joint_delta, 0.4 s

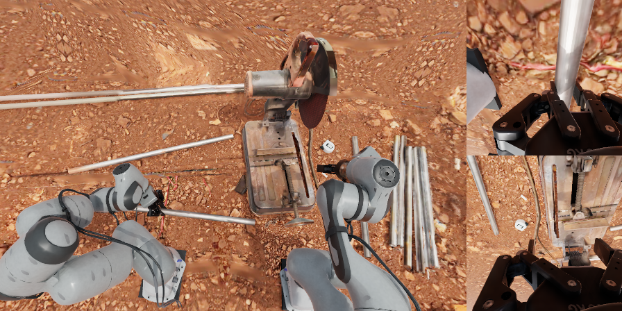R joints -3 -64 -6 -161 -2 125 -7, 346 -347 391, 47 2 -88, -4 100 0, 87. L joints -36 -31 76 -172 34 139 94, 222 352 55, -18 -29 -94, 98 -4 -17, 29. Camera -106 13 1249, 48 2 -87, 8 -100 2

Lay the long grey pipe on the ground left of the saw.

R497516490500496507491500 L501494526549498466548471
